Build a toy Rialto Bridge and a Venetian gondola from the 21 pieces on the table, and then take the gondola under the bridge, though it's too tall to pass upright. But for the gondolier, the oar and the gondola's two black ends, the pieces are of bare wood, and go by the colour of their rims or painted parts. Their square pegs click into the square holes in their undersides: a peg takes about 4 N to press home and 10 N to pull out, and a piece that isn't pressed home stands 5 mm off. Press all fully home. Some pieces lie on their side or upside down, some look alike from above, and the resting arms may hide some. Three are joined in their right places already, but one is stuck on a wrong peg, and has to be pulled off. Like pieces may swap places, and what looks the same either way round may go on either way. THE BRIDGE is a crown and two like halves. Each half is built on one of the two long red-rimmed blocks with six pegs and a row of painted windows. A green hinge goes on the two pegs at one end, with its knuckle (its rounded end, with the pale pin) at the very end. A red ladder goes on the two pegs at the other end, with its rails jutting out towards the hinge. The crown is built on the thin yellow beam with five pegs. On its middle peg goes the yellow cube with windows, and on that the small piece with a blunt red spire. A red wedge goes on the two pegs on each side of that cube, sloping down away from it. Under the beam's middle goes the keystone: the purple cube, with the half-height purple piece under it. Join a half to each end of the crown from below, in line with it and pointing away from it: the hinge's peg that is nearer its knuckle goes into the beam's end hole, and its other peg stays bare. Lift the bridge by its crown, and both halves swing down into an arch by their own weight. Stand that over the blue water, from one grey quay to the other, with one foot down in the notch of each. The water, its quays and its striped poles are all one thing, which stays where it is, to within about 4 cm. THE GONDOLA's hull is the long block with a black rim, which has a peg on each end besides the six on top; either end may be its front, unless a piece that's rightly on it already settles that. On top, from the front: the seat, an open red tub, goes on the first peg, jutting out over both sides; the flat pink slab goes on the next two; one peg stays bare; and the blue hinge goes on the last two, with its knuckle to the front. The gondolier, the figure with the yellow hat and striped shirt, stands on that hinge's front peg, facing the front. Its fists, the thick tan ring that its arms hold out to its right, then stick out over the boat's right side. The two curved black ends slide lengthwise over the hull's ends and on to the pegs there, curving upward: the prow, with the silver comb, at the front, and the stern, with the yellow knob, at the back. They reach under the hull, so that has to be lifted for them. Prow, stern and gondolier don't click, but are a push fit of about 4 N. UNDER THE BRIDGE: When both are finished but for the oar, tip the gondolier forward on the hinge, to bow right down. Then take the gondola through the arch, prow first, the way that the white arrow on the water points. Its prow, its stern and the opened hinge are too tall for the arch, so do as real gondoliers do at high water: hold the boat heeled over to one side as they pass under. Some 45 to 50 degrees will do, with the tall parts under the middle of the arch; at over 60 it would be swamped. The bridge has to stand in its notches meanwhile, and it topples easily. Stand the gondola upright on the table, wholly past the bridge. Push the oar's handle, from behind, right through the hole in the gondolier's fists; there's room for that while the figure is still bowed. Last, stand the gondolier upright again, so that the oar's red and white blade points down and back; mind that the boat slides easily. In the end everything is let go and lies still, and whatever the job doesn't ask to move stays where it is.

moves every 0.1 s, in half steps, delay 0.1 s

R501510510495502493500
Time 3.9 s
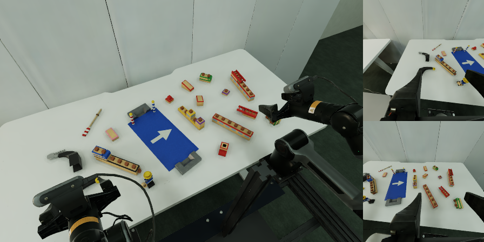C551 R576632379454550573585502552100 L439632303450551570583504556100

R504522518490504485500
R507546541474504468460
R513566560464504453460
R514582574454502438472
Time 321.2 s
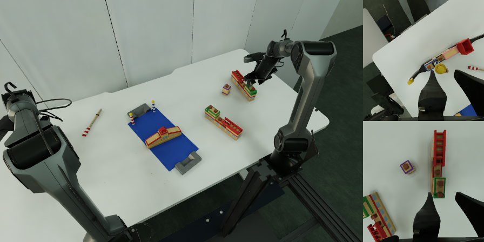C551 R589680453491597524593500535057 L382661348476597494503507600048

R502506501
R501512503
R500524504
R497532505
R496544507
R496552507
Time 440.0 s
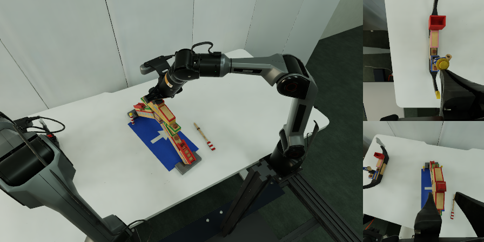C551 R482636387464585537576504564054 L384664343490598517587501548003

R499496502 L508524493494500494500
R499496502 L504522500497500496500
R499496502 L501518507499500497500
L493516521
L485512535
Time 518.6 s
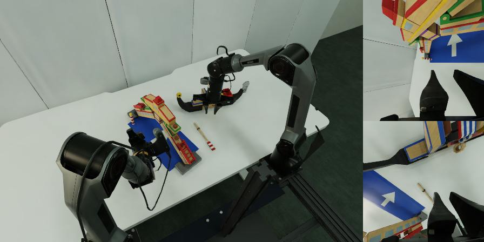C551 R532682409498600497600502497029 L464672368482549586542582462045

R454522434512416500500 L501524489489504503500
R467524452510436499500 L501524489489504503500
R475526466508450498500 L502524488489504503500
R489528483505470498500 L504524489489504503500
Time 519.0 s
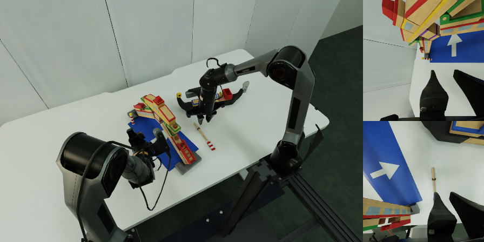C551 R524684399497600501592502539029 L464672368482549586542583462045

R498528492504484497500 L502524488489502503500
R503522495502492496500 L502524488489502503500
R505516496502494496500 L502524488489502503500
R505512496502494496500 L502524488489502503500
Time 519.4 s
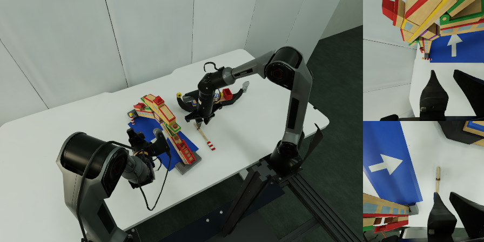C551 R523687397497600502589502545029 L464672368482549586542583462045

R505512496502494496500 L501524489489502503500
R505512496502494496500 L501524489489504503500
R505512496502494496500 L502524488489504503500
R505512496502494496500 L502524488489502503500
R505512496502494496500 L504524489489504503500
R504510497 L501524489489502503500
R503506499 L502524488489504503500
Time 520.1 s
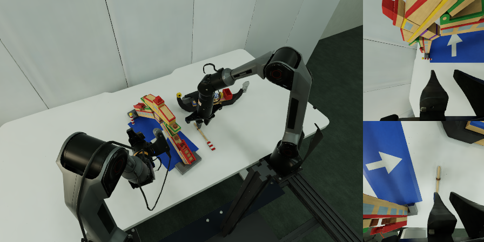C551 R523688397498600503588500547029 L464672368482549586542582462045

L501524489489502503500
L501524489489502503500
L502524488489502503500
L502524488489504503500
L502524488489504503500
L502524488489504503500
L502524488489502503500
L502524488489502503500
L501524489489502503500
L501524489489504503500
L502524488489504503500
L502524488489502503500
L504524489489504503500
L501524489489502503500
L502524488489504503500
R499508502 L502524488489502503500
R498516504 L501524489489502503500
R498532504 L501524489489502503500
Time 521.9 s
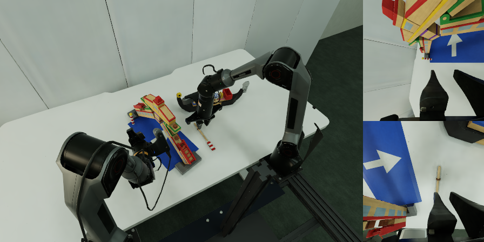C551 R523689397499600503588500548029 L464672368482549586542582462045

R497544505 L502524488489504503500
R499550506 L502524488489504503500
R499550506501504503500 L501524489489502503500
R499540506 L502524488489502503500
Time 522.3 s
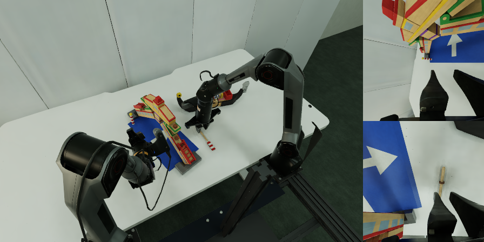C551 R523696397499600503587500549029 L464672368482549586542582462045

R499532506 L502524488489502503500
R501520507 L502524488489504503500
R501512507 L502524488489504503500
R502506508500504500470 L501524489489504503500
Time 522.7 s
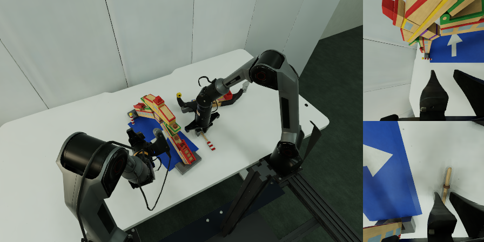C551 R522701397498600503587500549029 L464672368482549586542582462045

R503502506500504500470 L502524488489502503500
R503500506500504500485 L502524488489504503500
R502500508500504500494 L502524488489504503500
R501500507500504500494 L501524489489502503500
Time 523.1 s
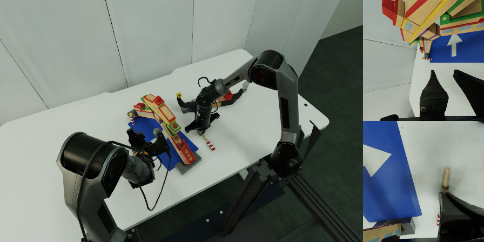C551 R522702397498600503587500549006 L464672368482549586542582462045

R501500507500504500494 L502524488489502503500
R503490506 L502524488489502503500
R503482506499506502494 L501524489489504503500
R504466505493518505494 L501524489489504503500
R504452505487530511494 L502524488489502503500
R505444503476550519494 L502524488489502503500
R504442502468566526494 L502524488489502503500
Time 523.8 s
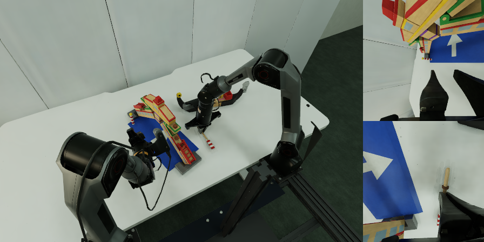C551 R523698397495600500591505541006 L464672368482549586542583462045

R502444505462578532494 L502524488489504503500
R498446508458586536494 L501524489489504503500
R492446519456588540494 L502524488489502503500
R487444527456590542494 L502524488489502503500
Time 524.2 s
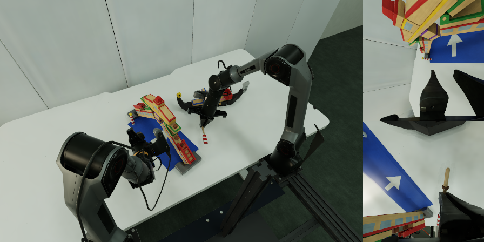C551 R523690399476596487597524497006 L464672368482549586542582462045

R485440544460590544494 L502524488489502503500
R487438557462590548494 L501524489489504503500
R494436574466590550494 L501524489489504503500
R500436587469592549494 L502524488489502503500
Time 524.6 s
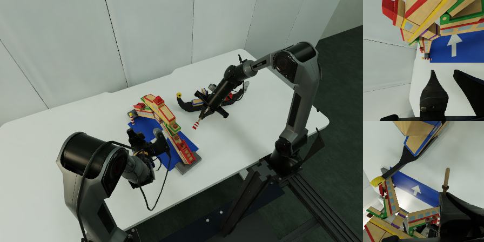C551 R522683407448585488575538445006 L464672368482549586542582462045

R511442593472586546494 L502524488489502503500
R519450595476578544494 L502524488489502503500
R522464580483562536494 L502524488489504503500
R524474565487546527494 L501524489489504503500
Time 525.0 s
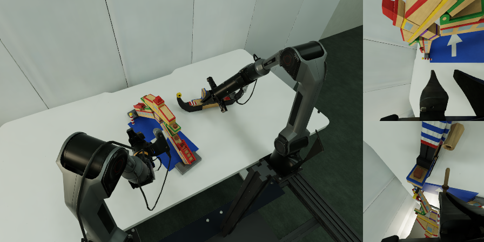C551 R526676423428569509527539412006 L464672368482549586542582462045

R516486541492526519494 L501524489489502503500
R511494522495514513494 L502524488489502503500
R504494509497506510494 L502524488489504503500
R500492504498504508494 L501524489489504503500
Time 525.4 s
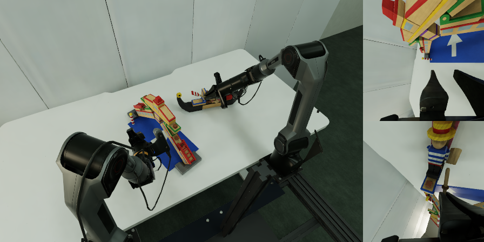C551 R528676428426566515515538409006 L464672368482549586542582462045

R498490504499502506494 L502524488489502503500
R498490504499502506494 L502524488489502503500
R498490504499502506494 L502524488489502503500
R498490504499502506494 L501524489489504503500
R498490504499502506494 L501524489489504503500
R498490504499502506494 L502524488489502503500
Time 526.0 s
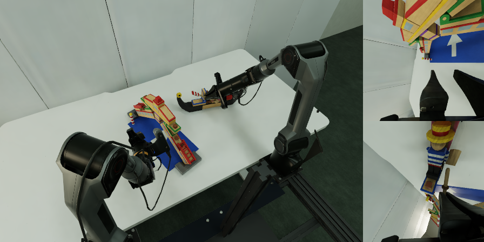C551 R529676428426565515514538409006 L464672368482549586542583462045

R499492502 L502524488489502503500
R499496502 L502524488489502503500
L501524489489502503500
L501524489489502503500
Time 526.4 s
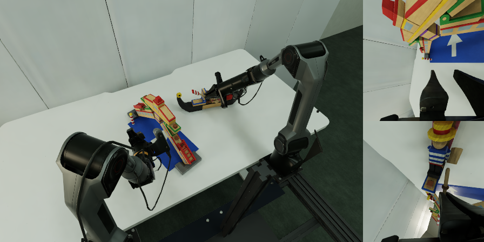C551 R528675429424564516513538408006 L464672368482549586542583462045

L502524488489504503500
L502524488489504503500
L501524489489502503500
L502524488489502503500
L502524488489502503500
L501524489489502503500
L501524489489504503500
L502524488489504503500
L502524488489502503500
L504524489489502503500
L501524489489502503500
L502524488489504503500
L502524488489504503500
R502500501499502502494 L501524489489504503500
R503502499498502504494 L502524488489504503500
R504504500497504505494 L504524489489504503500
R504504500496504507494 L504524489489502503500
R504502502497502505494 L502524488489502503500
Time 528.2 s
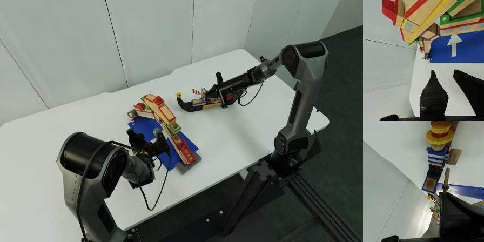C551 R529675429423562516510537408006 L464672368482549586542582462045

L501524489489502503500
L502524488489504503500
L501524489489504503500
L501524489489502503500
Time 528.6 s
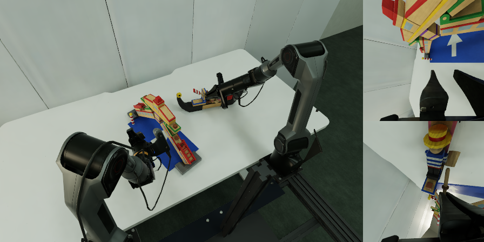C551 R529676429422561516509536407006 L464672368482549586542582462045

L502524488489502503500
L504524489489504503500
L501524489489504503500
L501524489489502503500
L502524488489502503500
L502524488489504503500
L501524489489504503500
L502524488489502503500
L504524489489504503500
L502524488489502503500
L501524489489502503500
L501524489489502503500
L501524489489504503500
L501524489489502503500
L502524488489502503500
L502524488489502503500
L501524489489504503500
L501524489489504503500
L502524488489502503500
L502524488489502503500
R501502498 L502524488489502503500
R503502499 L502524488489502503500
R504504500 L501524489489504503500
R506506501 L502524488489504503500
R506508501 L502524488489504503500
R508510502498502499494 L504524489489504503500
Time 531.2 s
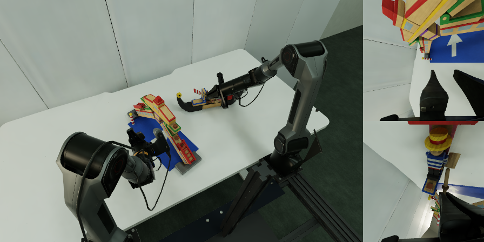C551 R530676429422561516509536407006 L464672368482549586542582462045

R508510502496504498494 L502524488489502503500
R507510504494506499494 L502524488489502503500
R507510504492508498494 L501524489489502503500
R508510507492510498494 L501524489489504503500
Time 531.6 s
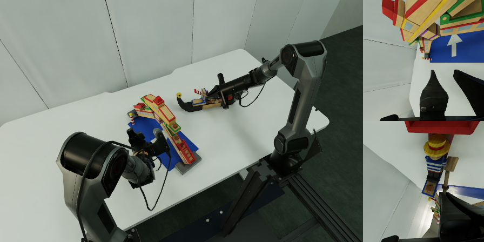C551 R531677430422561516509536407006 L464672368482549586542582462045

R508510507493510496494 L502524488489504503500
R508510507496508495494 L502524488489502503500
R506510506496508495494 L504524489489504503500
R507510504496506495494 L501524489489502503500
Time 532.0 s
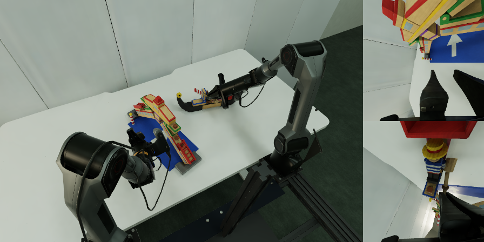C551 R531677430423561517506533406006 L464672368482549586542582462045

R507510504497506496494 L501524489489502503500
R505508503 L501524489489502503500
R504506502 L501524489489504503500
R504506502 L501524489489504503500
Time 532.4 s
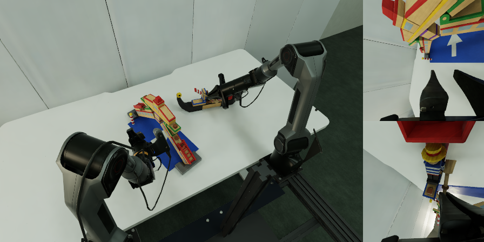C551 R531678430423562517505532406006 L464672368482549585542582462045

R504506502 L501520489492502502500
R504506502 L503520490492502502500
R504506502 L501518489492502502500
R502504501 L500518491492502502500
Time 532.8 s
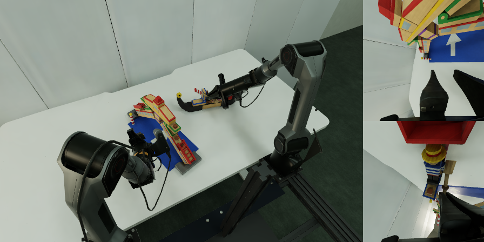C551 R531678431424562517505533406006 L464673367482549585542582461045

L500516491492502502500
L500516491492502502500
L500516491492502502500
L500516491492502502500
L500516491492502502500
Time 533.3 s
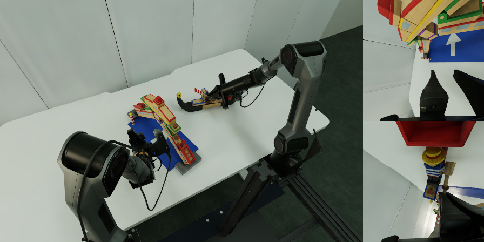C551 R532678431424563518504532406006 L464673367482550585541582461045

L502514492495502502500
L501512494
L499512493
L499512493
L499510493
L498510495
L498510495
L500510496
L501510494
L501510494
R500502500 L498510495
R502502501498500499494 L498510495
R505506503495502497494 L498510495
R506508506493504496494 L501510494
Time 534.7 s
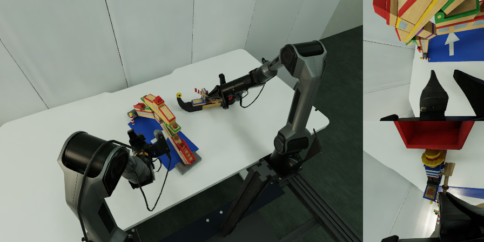C551 R532678431424563518503532405006 L464674367482551584541582459045

R510512508491504495494 L501510494
R511514508492504493494 L500508496
R511516508492504493494 L500506496
R515518510494506494494 L500506496
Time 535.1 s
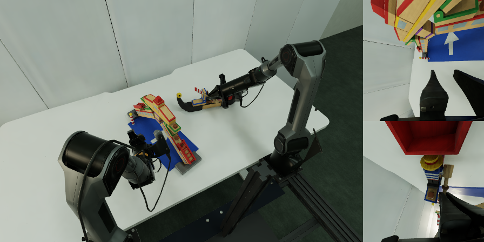C551 R533679432426565518501527404006 L464674367482551584541582459045

R516518509496504495494 L499506497
R516518509 L501506498
R512514507 L501506498
R509510505499500497494 L502506496
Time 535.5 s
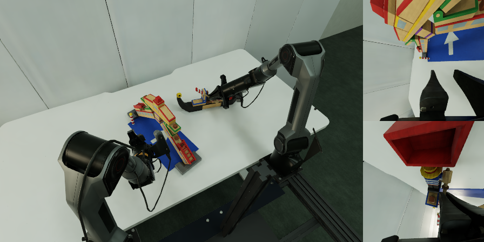C551 R534681433427566518499525403006 L464674366482551584540582459045

R507508504 L501504498
R505506503 L501504498
R505506503 L501504498
R505506503 L501504498
R505506503 L501504498
R505506503 L501504498
R505506503 L501504498
R505506503 L501504498
R504504502 L501504498
R504502502 L501504498
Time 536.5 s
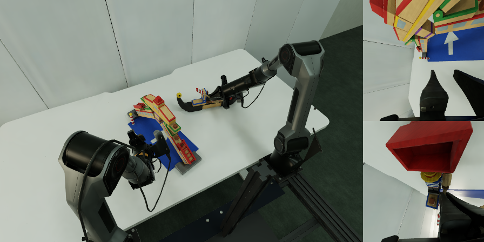C551 R535682433428567518499524403006 L464675366482551584540582459045

hold
hold
hold
hold
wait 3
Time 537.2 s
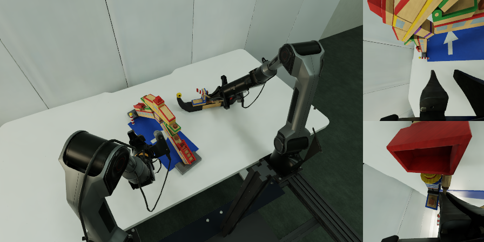C551 R535683433428567517499525403006 L464675366482552584540581458045

hold
R499500502500502500514
R500500500500502500511
R500500500500500500508
hold
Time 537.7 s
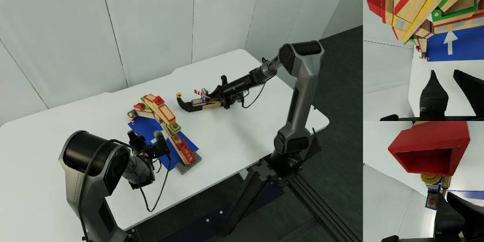C551 R535683433428567518499525403016 L464675366482552584540581458045

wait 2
R503494499
R508490498
R516480495
R523470492503496499500
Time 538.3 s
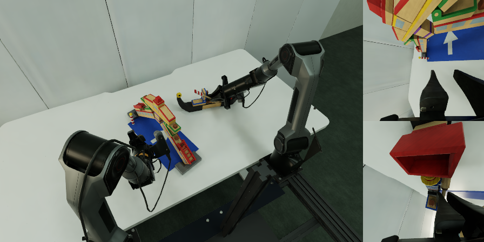C551 R537683433429568518499524403016 L464675366482552584540581458045

R524464490512484495489
R521464486520472488489
R509468491532454479495
R499470497543440471500
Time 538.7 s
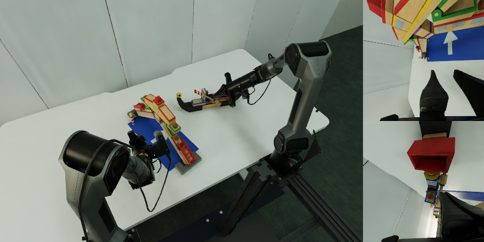C551 R541679433431570516508530405002 L464675366482552584540581458045

R491474500553426465500
R483478498558420461505
R482480499561416460505
R484482505561416458505
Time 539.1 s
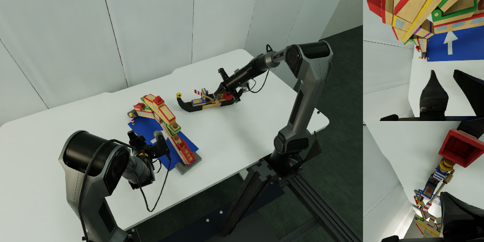C551 R540676433439579510549547427000 L464675366482552584540581458045

R486480508561416458505
R487480511561418458500
R486478513561416458500
R486478513560416457500
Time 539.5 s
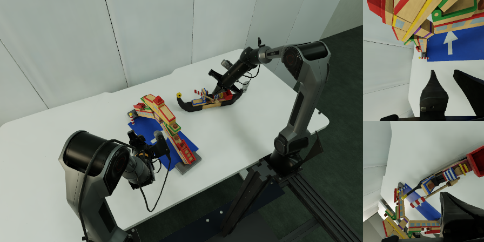C551 R537674433454588510584547474001 L464675366482552584540581458045

R483476514560414457500
R483474514558414456500
R482472515558414456500
R482472515555414457500
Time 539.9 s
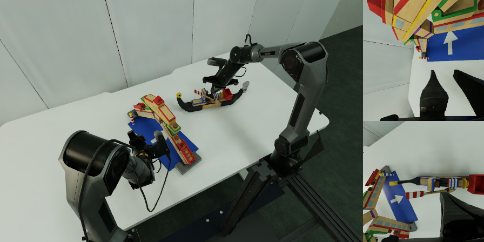C551 R536673434469593518592525529001 L464675366482552584540581458045

R481472517555414457500
R480470516554414456500
R478468515554412455500
R478468515553412454500
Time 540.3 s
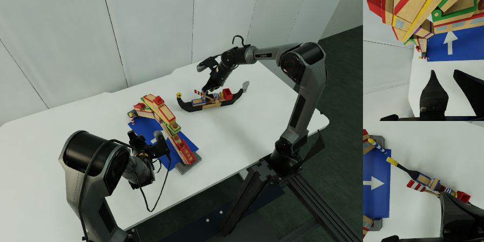C551 R534671435480593531570491571001 L464675366482552584540581458045

R477470513551412453500
R479474509547414451500
R480480507544420453500
R480484507540426456500
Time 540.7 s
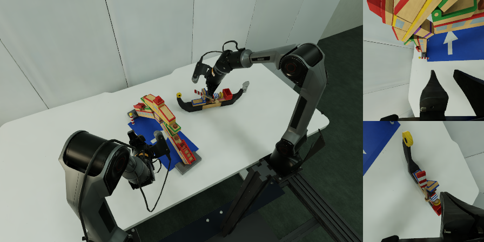C551 R532668438487588546523457587001 L464675366482552584540581458045

R481494506532442467500
R483500502524454477500
R485506499514472487500
R489510496507484495500
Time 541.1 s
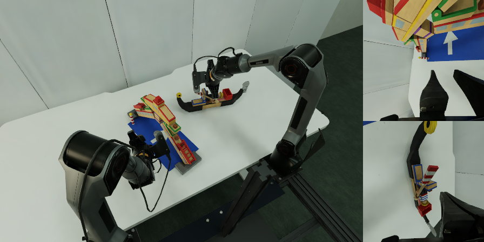C551 R531668439487582556487442581001 L464675366482552584540581458045

R489508494503492499500
R490506492
R490502492
R490502492
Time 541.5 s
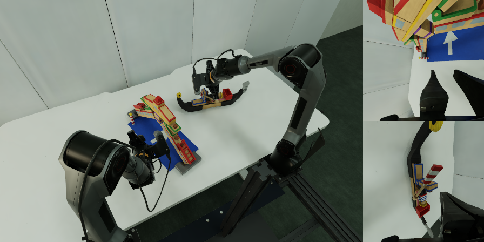C551 R531668440487581557483441579001 L464675366482552584540581458045

R490502492
R490502492
R490502492
R490502492
R492502493
R495502497
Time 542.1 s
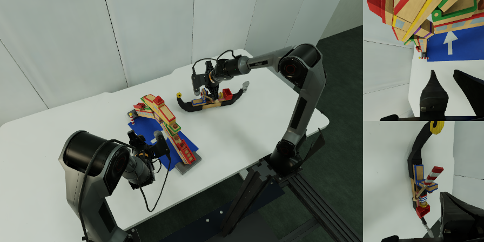C551 R530669439486581557483441579001 L464675366482552584540581458045

hold
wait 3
R498504499
R496510498
R495516497
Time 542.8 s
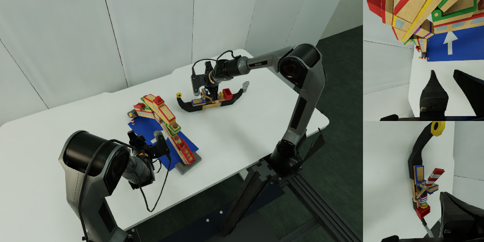C551 R529669439485581557483441579001 L464675366482552584540581458045

R494522499
R496522498499500497500
R499522497
R506520494497502496500
